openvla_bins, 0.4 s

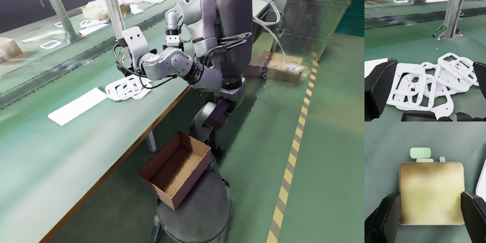R -34 -251 795, 4 93 38, -100 4 0, 54. L -159 -197 579, -55 -39 74, 81 -48 35, 82. Camera 424, -4 -68 -73

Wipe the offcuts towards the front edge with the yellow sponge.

131 149 108 130 150 153 40 128 128 128 128 128 128 255
